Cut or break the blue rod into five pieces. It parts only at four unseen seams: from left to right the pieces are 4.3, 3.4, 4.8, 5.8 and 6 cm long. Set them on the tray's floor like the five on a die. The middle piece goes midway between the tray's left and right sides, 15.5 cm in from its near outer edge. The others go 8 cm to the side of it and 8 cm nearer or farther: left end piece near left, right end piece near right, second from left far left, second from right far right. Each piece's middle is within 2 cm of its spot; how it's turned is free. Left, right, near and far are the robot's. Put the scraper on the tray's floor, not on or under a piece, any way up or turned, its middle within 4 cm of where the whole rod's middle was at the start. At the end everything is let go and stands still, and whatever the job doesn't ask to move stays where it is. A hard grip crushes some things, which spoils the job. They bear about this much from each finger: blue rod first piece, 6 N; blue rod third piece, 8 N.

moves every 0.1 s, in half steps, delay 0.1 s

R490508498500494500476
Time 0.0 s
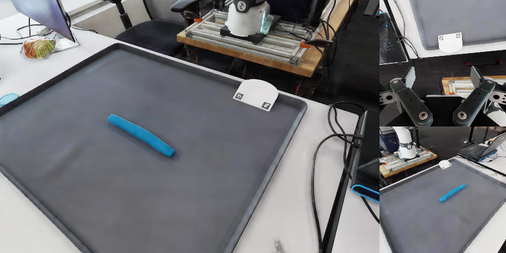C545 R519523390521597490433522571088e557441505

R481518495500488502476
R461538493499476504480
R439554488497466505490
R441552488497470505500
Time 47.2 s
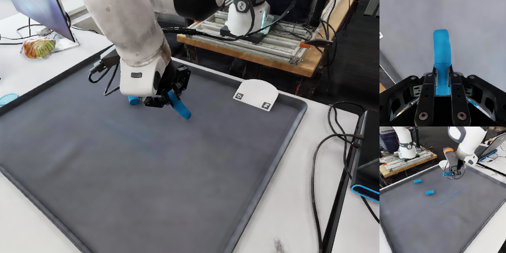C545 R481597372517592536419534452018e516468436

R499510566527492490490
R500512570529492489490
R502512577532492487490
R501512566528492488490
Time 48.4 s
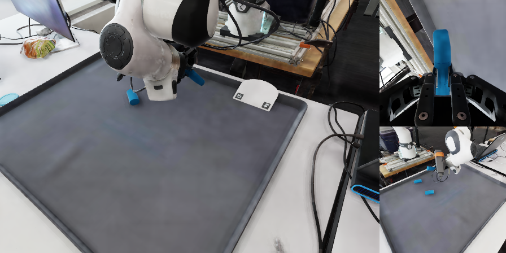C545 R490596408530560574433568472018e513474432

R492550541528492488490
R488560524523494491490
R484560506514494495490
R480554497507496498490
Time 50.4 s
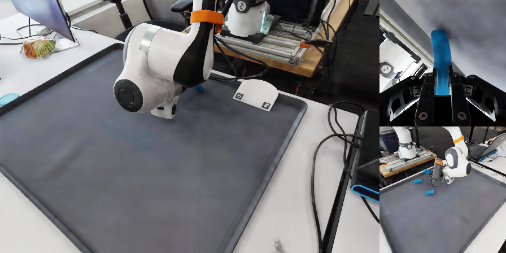C545 R490608417533545583422562498018e510487425

R471538499501502515490
R474538498501500513490
R474538496501500513490
R474538496499500512490
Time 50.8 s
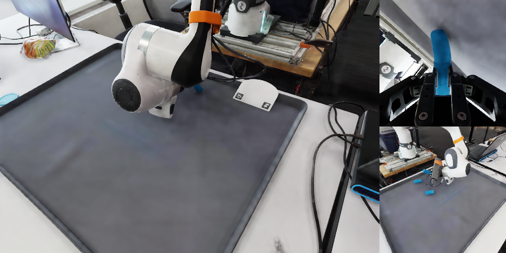C545 R490608417534544583421561499018e510487425

R476538496500500510490
R476536496500500510490
R477536494500500510490
R472538495500500510490
R470540495500500510490
R468542494500500510490
R466544494500500510490
R466544494498500510490
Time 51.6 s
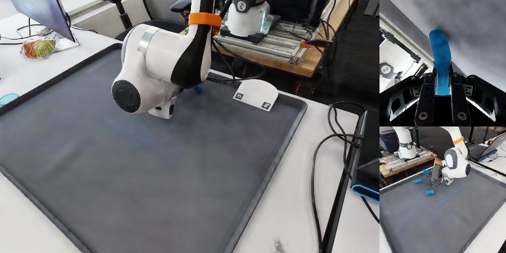C545 R489608417533544583421561500018e510488424

R466544494498500510490
R468544494498500510490
R468542494498500510490
R468542494498500510490
R470542495498500510490
R471542493498500510490
R471542493498500510490
R468544494498500510490
R465546494498500510490
R463548493498500510490
R461550493498500510490
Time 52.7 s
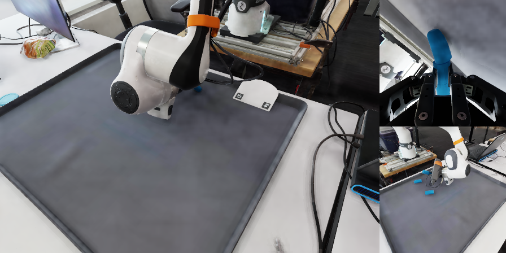C545 R488608417534544583420561500018e510489424

R463550493496498509490
R475546492496498507490
R489532495
R491520494
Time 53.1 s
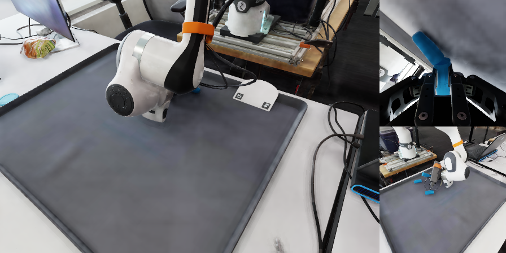C545 R485612417533546583419558500018e509491424

R491516494
R491516494
R491516494
R493516494
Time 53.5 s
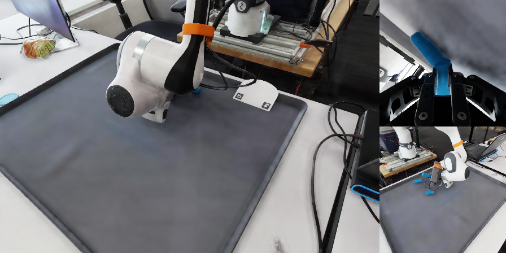C545 R484612417532546583419558500018e509491423

R495516495
R495516495
R495516495
R495516495
R495512497494500499490
R493508496491498496490
R490496498478498489490
R488484497467498482490
R487464493457498475490
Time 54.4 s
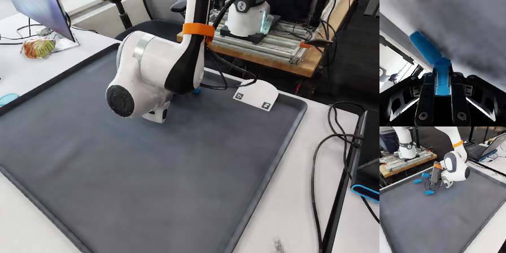C545 R483612417532547582419559498018e509490424

R494444492449500471490
R502424490448500469490
R513408491448500467490
R519414480450500468490
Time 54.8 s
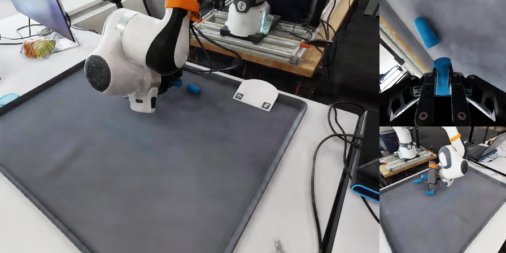C545 R478608414537560571426565483018e506483430

R522428470450498468490
R518452457450498468490
R515470448451498466490
R512490449451496466490
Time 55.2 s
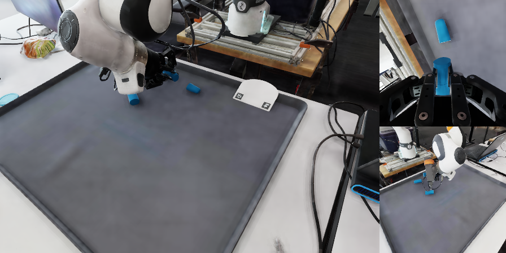C545 R477600407545569557435569467018e504474438

R508502450453496466490
R505516460454496468490
R506528466456498471490
R506536475463498475490
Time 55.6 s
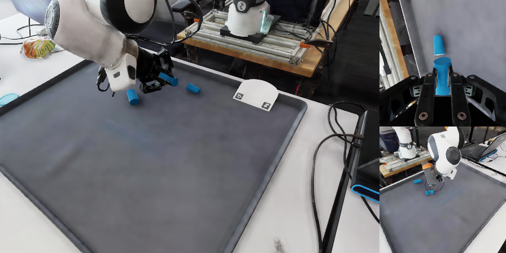C545 R477601401554573542445568452018e500474441

R509538481472498479490
R512526486481498485490
R512520486486498488490
R512514486490498491490
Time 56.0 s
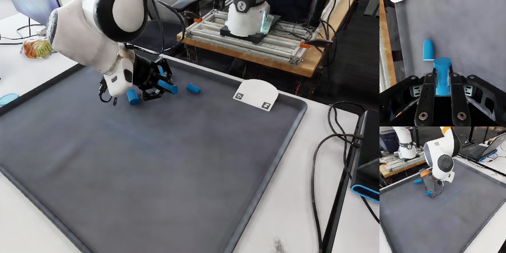C545 R477608400559573534450566444018e496477442

R511510488491498494490
R509506490491498494490
R508502492493498494490
R508498492486490490490
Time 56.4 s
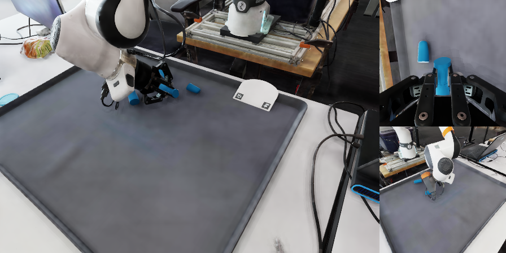C545 R477611399559573534450566444018e495479441

R508498492479482487490
R511496490469472482490
R508498492464464479490
R508498492462460479490
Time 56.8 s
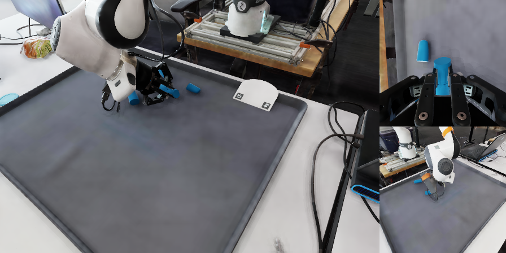C545 R477611399560573533458564435018e495479442

R508500494460458478490
R508500492460456478490
R507502496460456478490
R509500496465460481490
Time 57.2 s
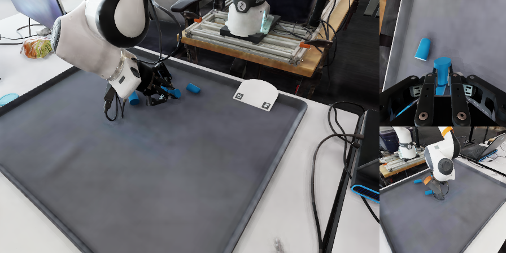C545 R478611398560573532475555421018e493479443

R512498495469466482490
R511496496479476487490
R509494498486484490490
R504494499491490494490
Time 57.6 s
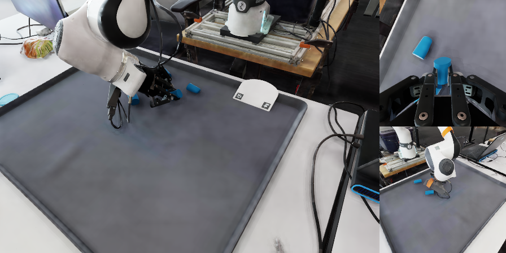C545 R479611397561573532493545411017e492480444

R504494501493492496490
R504492501493494496490
R504492501493494496490
R503494503495496497490
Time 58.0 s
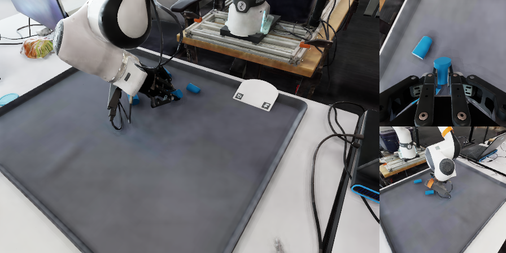C545 R479611397560573532496543410017e492480444

R503494503
R503494505
R503496505
R503496505
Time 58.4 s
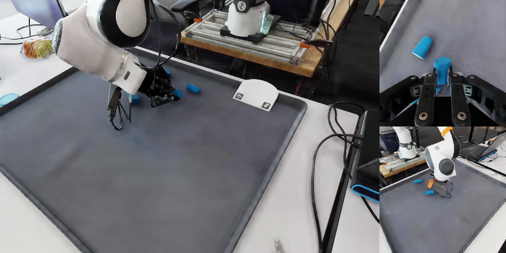C545 R479611396561573531497541409017e492480444

R505496505
R505496505
R503496505
R503496503
R501494502
R500496502
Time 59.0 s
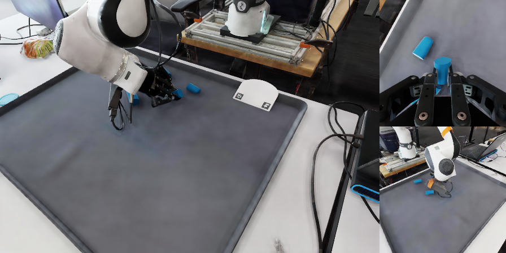C545 R480611397561573531498541409017e492480444

hold
hold
hold
hold
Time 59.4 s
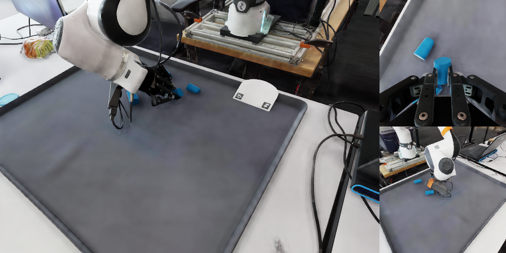C545 R480610397561573531498541409017e492479445

hold
R500498498499500506490
R501492496496500509490
R504478491491500522490
R506462485484500531490
R504446474482500541490
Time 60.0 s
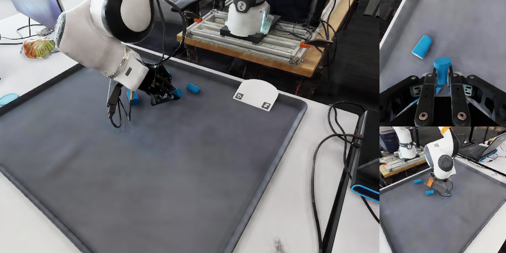C545 R479610396557577529495538408017e494476446

R504434466481502547490
R499444451480502551490
R494458439478502550490
R492486438478502550490
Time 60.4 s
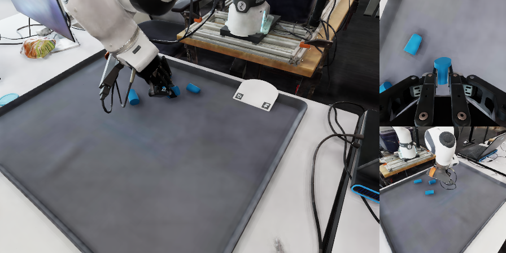C545 R477603389538591519489525404017e503464449

R489508442478504548490
R492532457479504544490
R493542470482506541490
R495536485487506530490
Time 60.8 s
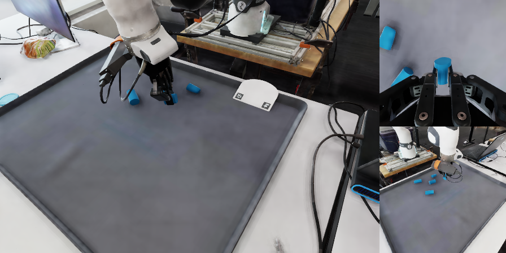C545 R476603380517598508486511402017e510459450

R496532491491506520490
R494528490494506515490
R492526490495506513490
R493524488496506509490
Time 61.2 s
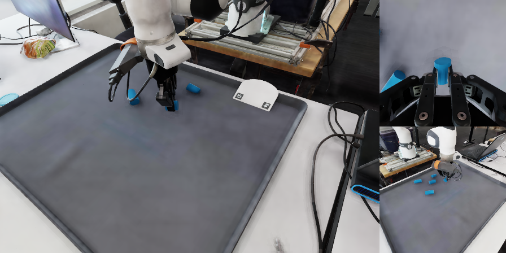C545 R476609379503600502485502401017e512459448

R496528489499504506490
R495530488499504504490
R495532488
R495532486
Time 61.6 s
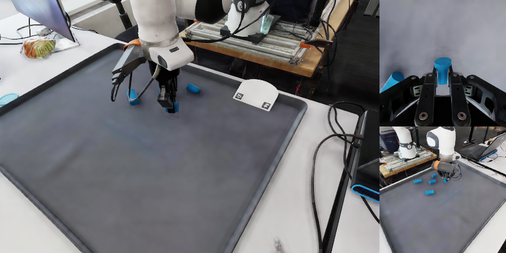C545 R476610379501600500485501401017e513460447

R495530486
R495526486
R493522486
R494518484
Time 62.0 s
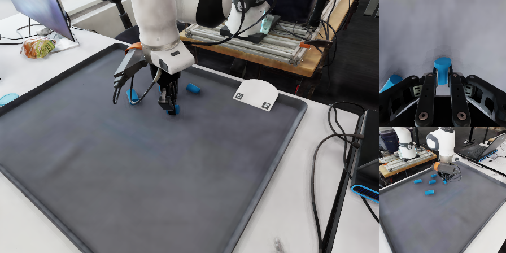C545 R476613380501600500485500401017e512461446

R494516484
R494514484
R494514484
R493514486
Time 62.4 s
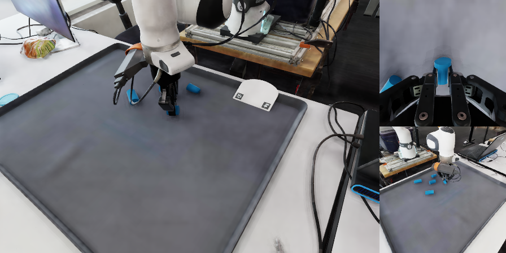C545 R476613380500600500484500401017e512461446

R493510486
R492508490
R496502493
R497500497
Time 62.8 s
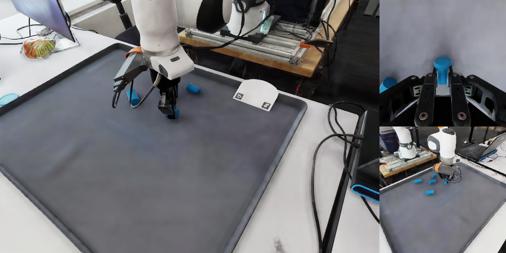C545 R475615378500600500483500402017e511463444

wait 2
R501498502
R501498504
R501498504
R501498504
R503498505
R501498504
R501498504
R501498504
R501498504
R503498505
R503498505
R501498504
R501498504
R501498504500500500532
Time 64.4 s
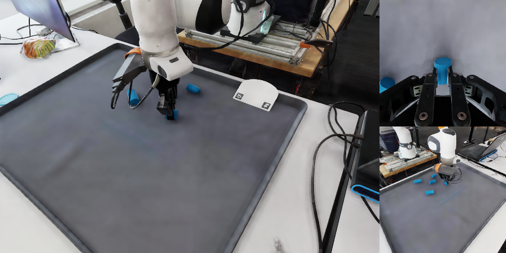C545 R475615377500600500483500402017e511463444

R501498502500500500532
R501496502500500500531
R501496502500500500521
R501484502500500500513
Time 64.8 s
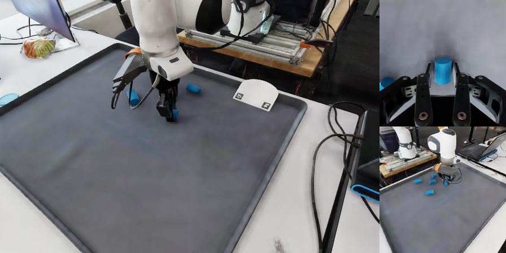C545 R475615378500600500483500402040e511463444

R501474502
R502452500
R502434500
R504434499
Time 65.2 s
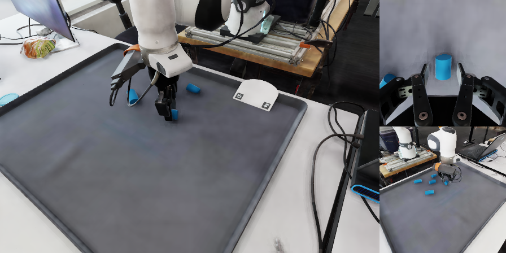C545 R474612378499600501482501402049e512461446

R508440500
R513462507499506498460
R515480514499512498460
R520494527499526496460
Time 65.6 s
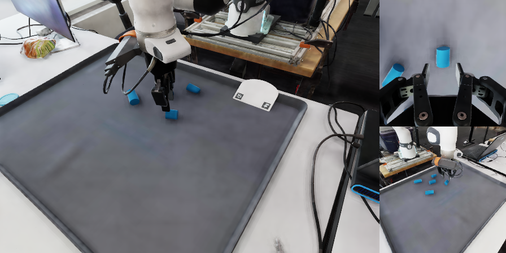C545 R474604378498600501482501402041e515457450

R524498539499538498465
R524498547497546497475
R522494553496552499484
R520492552496554501493
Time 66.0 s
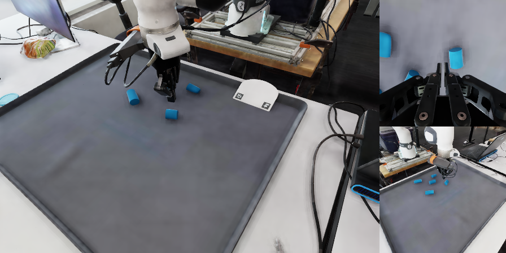C545 R476605385500600503466503406004e517455452

R520492552495556503500
R523492551493556502500
R525492549493556502500
R524494547493556502500
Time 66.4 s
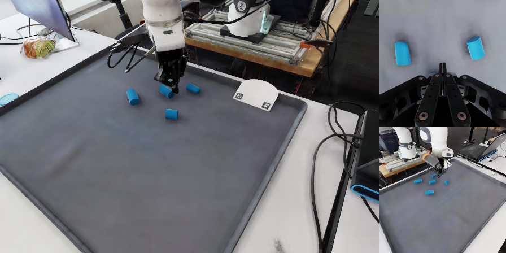C545 R479605394501600503442503419000e519452455

R522494546495556503500
R518502535495556503500
R514510528493556502500
R510520517493556504500
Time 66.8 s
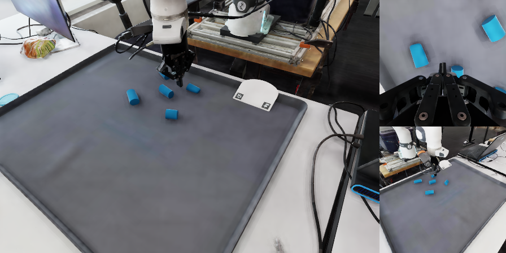C545 R482605402501600503422503437000e522450458

R508528510495554505500
R503532503495542503500
R501534494495530503500
R498536489495522503500
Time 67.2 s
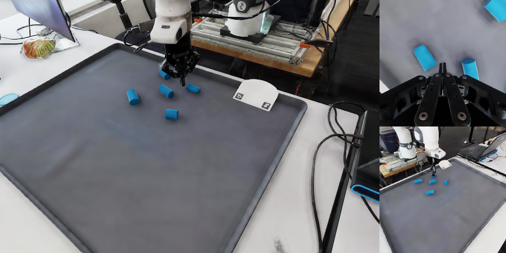C545 R483608406501600502410502457000e522450458

R495530488495514503500
R495530486496510501500
R493528486496506501500
R494530484495506503500
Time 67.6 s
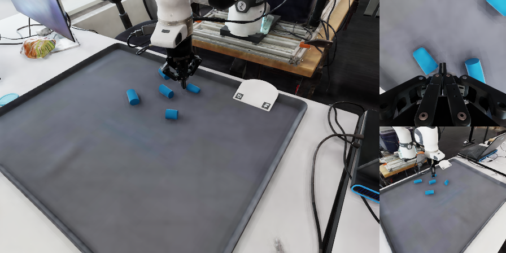C545 R484611406501600502407502462000e521451456

R492528482495504503500
R492526482
R492524482
R492520482
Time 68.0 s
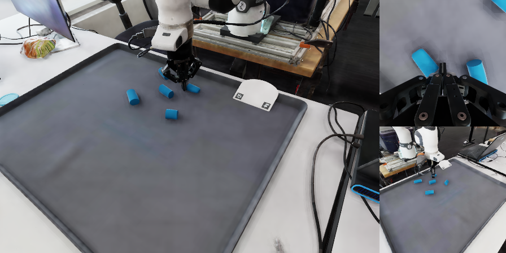C545 R484613407501600502407502463000e520452454

R492518482
R493516480
R493514480
R494514482
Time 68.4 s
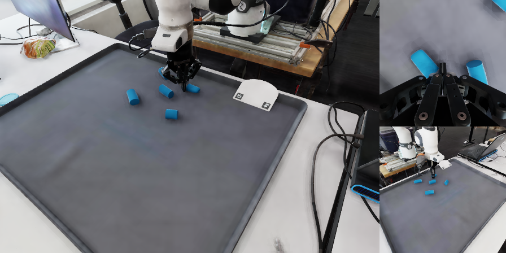C545 R483614406500600501407501463000e519453453

R495510485
R498506491
R499502496
hold
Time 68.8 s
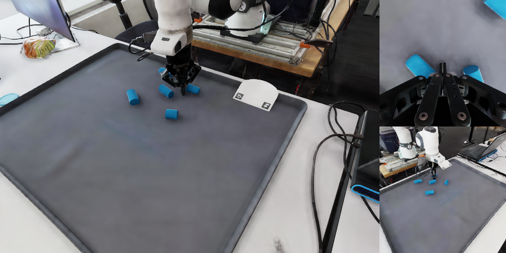C545 R483616404500600500407500464000e518454451

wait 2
R503498503
R507498504
R515498508
R522498511
R531498516
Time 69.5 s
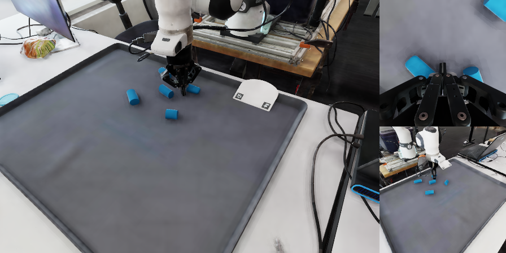C545 R483616404500600500407500464000e518455451

R539498519
R543498525
R547498528
R543498527
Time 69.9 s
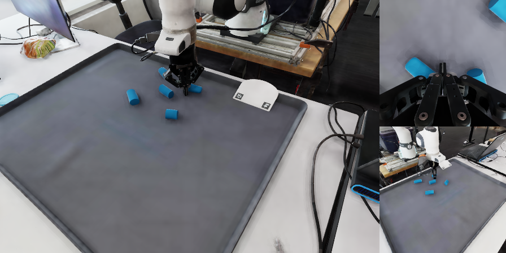C545 R485616404499600499407499464000e519454451

R542498529
R541498528
R540498530
R538498530
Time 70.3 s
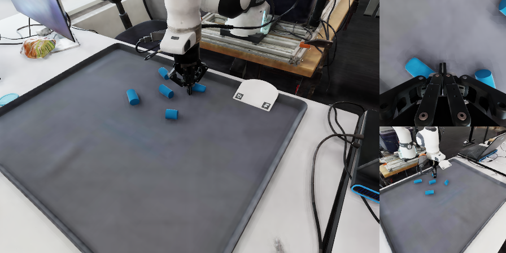C545 R488616405499600499407499463000e521454451

R537498527
R531498526
R527498525
R523498524
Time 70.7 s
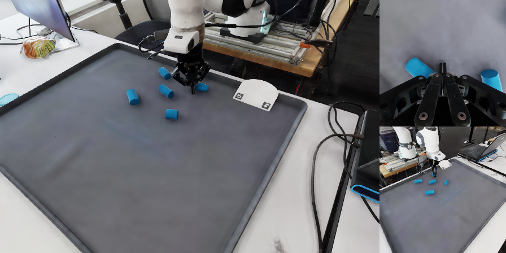C545 R490616405499600499407499463000e521453451

R522498522
R522498522
R522498522
R522498522
R522498522
R510496511
R498496500
R498488500
R498480500
R499456504506498501500
R501432506507494506500
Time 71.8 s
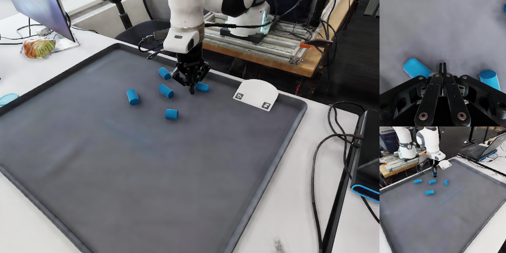C545 R490615405499600499407499463000e522453452

R515412506510484517500
R530400505511478523500
R562414507511474529500
R586432510513472532500
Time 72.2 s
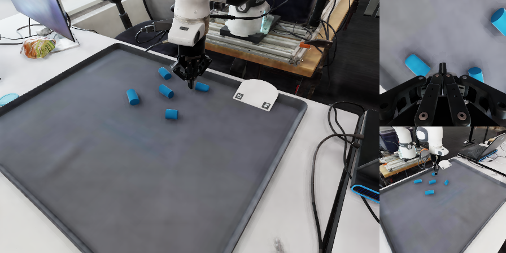C545 R490607402490599502411492455000e528449456

R572456517511480523500
R572468515508482525500
R567472512510480527500
R554476513508484525500
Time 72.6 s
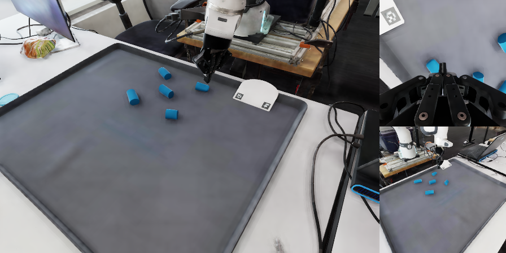C545 R503602400477597505420484442000e535445461

R562474507510480527500
R567472504509478531500
R553474502508480529500
R558472497505480530500
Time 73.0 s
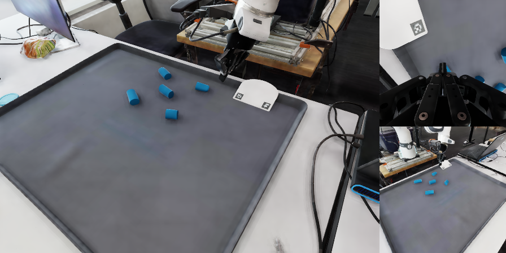C545 R515601400465594506429478433000e540445461

R559470494504478534500
R543472494503482530500
R550474498491484529526
R555478503481486528526
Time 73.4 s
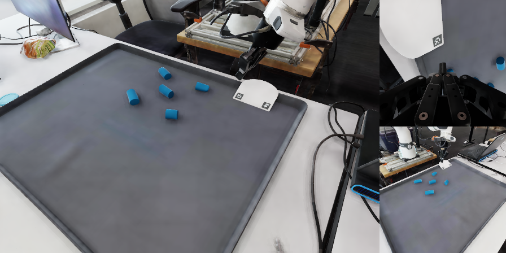C545 R525600399455589505439473426000e544445461

R537482507482490524522
R544486521474492523513
R549488528466494523500
R535488527471496520500
